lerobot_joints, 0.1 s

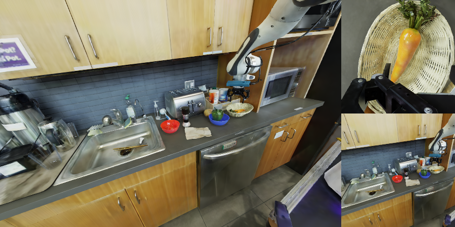R joints -7 28 -17 -111 12 136 39, 566 -243 254, -2 2 -100, 95 32 -1, 84. Camera 75 560 600, 82 -37 -43, -46 -88 -12
{"j1.pos": -7.2, "j2.pos": 28.2, "j3.pos": -17.3, "j4.pos": -110.9, "j5.pos": 11.9, "j6.pos": 136.1, "j7.pos": 39.5, "grip.pos": 96}

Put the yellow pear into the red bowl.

{"j1.pos": -1.8, "j2.pos": 22.6, "j3.pos": -17.2, "j4.pos": -116.6, "j5.pos": 1.1, "j6.pos": 135.9, "j7.pos": 30.9, "grip.pos": 100}
